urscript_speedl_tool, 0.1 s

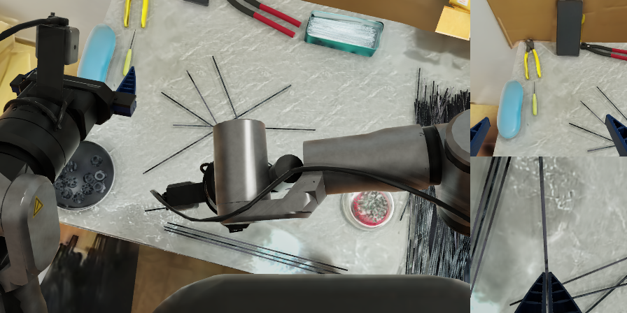R 3 798 141, -5 100 7, -15 -7 99, 2. L -201 597 298, 15 54 83, 98 1 -18, 101. Camera 860, 1 96 26, 100 -1 0

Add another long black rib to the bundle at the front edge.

speedl(in_tool([-0.074, -0.230, 0.035, 0.13, -0.04, 1.41]), a=5) # right
rq_move(255) # right
speedl(in_tool([0.000, 0.000, 0.000, 0.00, 0.00, 0.00]), a=5) # left
rq_move(0) # left
